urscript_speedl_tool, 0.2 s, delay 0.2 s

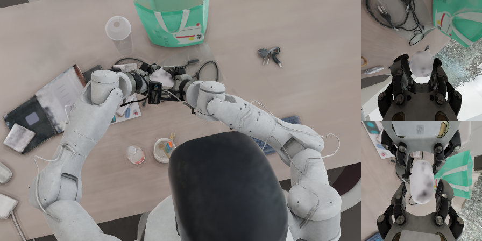R -45 1113 413, -55 66 52, 8 -57 82, 78. L -82 1125 426, 55 71 44, 9 -57 82, 56. Camera 1332, 0 97 23, 100 0 0

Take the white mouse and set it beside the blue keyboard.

speedl(in_tool([0.002, 0.000, 0.001, 0.00, 0.00, 0.00]), a=5) # right
rq_move(165) # right
speedl(in_tool([0.000, 0.000, 0.000, 0.00, 0.00, 0.00]), a=5) # left
rq_move(170) # left
